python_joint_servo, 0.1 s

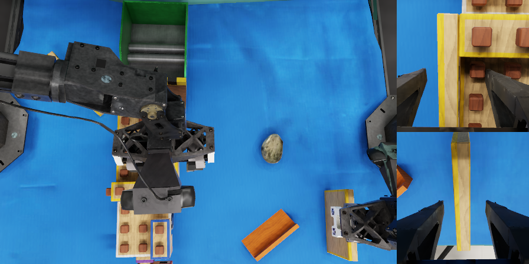R joints 42 -15 40 0 66 133, -167 -285 116, 1 -1 -100, -3 -100 0, 35. L joints -2 13 4 -19 71 92, -80 49 143, -32 -4 -95, -4 100 -3, 53. Camera -134 11 681, 21 -2 -98, 1 -100 2
right.servo_j([0.737, -0.254, 0.695, 0.006, 1.145, 2.324])
right.gripper.move(0.035)
left.servo_j([-0.035, 0.230, 0.061, -0.339, 1.240, 1.597])
left.gripper.move(0.053)

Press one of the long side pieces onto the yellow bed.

right.gripper.move(0.034)
left.servo_j([-0.043, 0.232, 0.013, -0.333, 1.300, 1.585])
left.gripper.move(0.054)
